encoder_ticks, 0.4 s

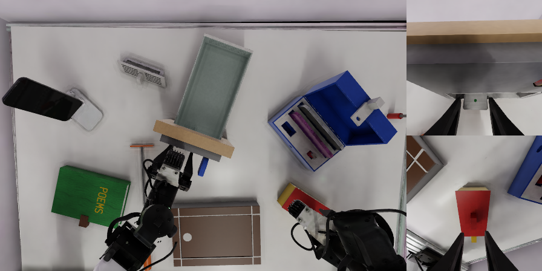R joints 25 102 76 -63 0 -32, 294 -261 101, 1 0 -100, 84 -55 1, 36. L joints -40 123 70 24 -18 -9, 462 73 81, 83 -31 -47, -36 -93 -1, 46. Camera 537 8 599, -8 2 -100, 0 -100 -2
2333,3204,2910,1329,2054,1688,36,1592,3445,2839,2322,1848,1942,46

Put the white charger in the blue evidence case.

2333,3204,2910,1329,2054,1688,36,1592,3445,2839,2323,1850,1943,23
